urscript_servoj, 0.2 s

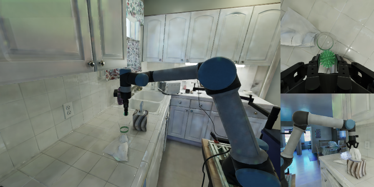R joints -199 -62 73 -101 -90 -44, 691 -92 180, 0 0 -100, 42 -91 0, 32. Camera 397 584 551, 26 -92 -30, -96 -28 2
servoj([-3.4687, -1.0846, 1.2797, -1.7710, -1.5676, -0.7621])
rq_move(160)

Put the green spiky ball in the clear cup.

servoj([-3.4506, -1.0521, 1.2924, -1.8086, -1.5678, -0.7421])
rq_move(255)
